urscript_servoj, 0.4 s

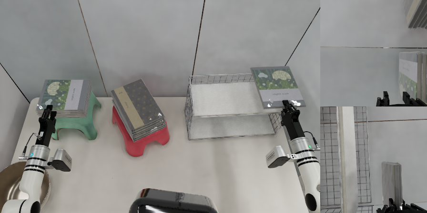R joints 11 65 -150 -73 85 -54 -92, 488 -434 301, 100 6 1, 0 -1 100, 12. L joints 11 -97 105 87 -43 19 95, 473 373 283, 100 -1 -1, -1 1 -100, 34. Camera -2 3 1048, 54 -1 -84, -1 -100 0
servoj([0.1855, 1.1277, -2.6110, -1.2748, 1.4896, -0.9411, -1.5972]) # right
rq_move(204) # right
servoj([0.1875, -1.6897, 1.8327, 1.5191, -0.7501, 0.3356, 1.6631]) # left
rq_move(109) # left

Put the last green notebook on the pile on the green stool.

servoj([0.1747, 1.1113, -2.5953, -1.3041, 1.4855, -0.9280, -1.6075]) # right
rq_move(255) # right
servoj([0.2096, -1.6862, 1.8234, 1.5447, -0.7554, 0.3194, 1.6685]) # left
rq_move(103) # left
